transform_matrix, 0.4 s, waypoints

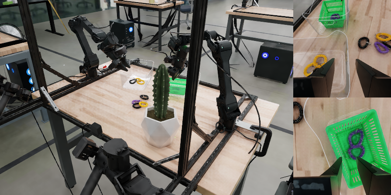R 156 -80 108, 1 24 -97, 100 4 2, 23. L 34 177 145, 32 -65 -69, -93 -37 -9, 33. Camera -941 -711 695, 69 53 -50, 61 -80 0
right matrix: -0.045 0.999 0.010 0.156 0.970 0.042 0.239 -0.080 0.238 0.021 -0.971 0.108; gripper: 0.023
left matrix: 0.195 -0.926 0.323 0.034 -0.664 -0.367 -0.652 0.177 0.722 -0.088 -0.686 0.145; gripper: 0.033

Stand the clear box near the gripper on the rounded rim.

right matrix: 0.240 0.954 0.179 0.105 0.824 -0.297 0.482 -0.226 0.513 0.032 -0.858 0.142; gripper: 0.024
left matrix: 0.194 -0.920 0.340 0.029 -0.653 -0.380 -0.655 0.176 0.732 -0.095 -0.674 0.147; gripper: 0.034
